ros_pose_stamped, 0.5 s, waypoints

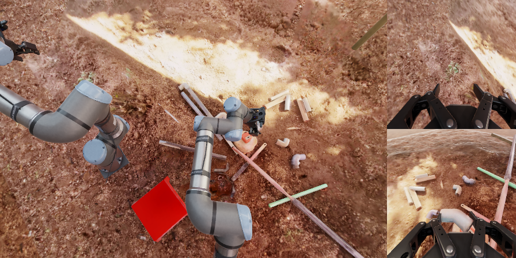R 783 12 159, 46 -44 -77, -70 -71 -1, 73. L 13 889 428, 27 24 -93, 93 -33 18, 88. Camera 260 -91 1320, 18 25 -95, 81 -58 0
right_pose: {position: {x: 0.7832, y: 0.0122, z: 0.1589}, orientation: {x: 0.872, y: -0.357, z: 0.312, w: 0.125}}
right_gripper: {position: 0.0734}
left_pose: {position: {x: 0.0127, y: 0.8892, z: 0.4277}, orientation: {x: -0.794, y: -0.578, z: -0.185, w: 0.019}}
left_gripper: {position: 0.0875}

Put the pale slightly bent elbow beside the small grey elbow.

right_pose: {position: {x: 0.8878, y: -0.0382, z: 0.0447}, orientation: {x: 0.885, y: -0.318, z: 0.318, w: 0.117}}
right_gripper: {position: 0.0333}
left_pose: {position: {x: 0.0129, y: 0.8892, z: 0.4277}, orientation: {x: -0.794, y: -0.578, z: -0.185, w: 0.019}}
left_gripper: {position: 0.0876}
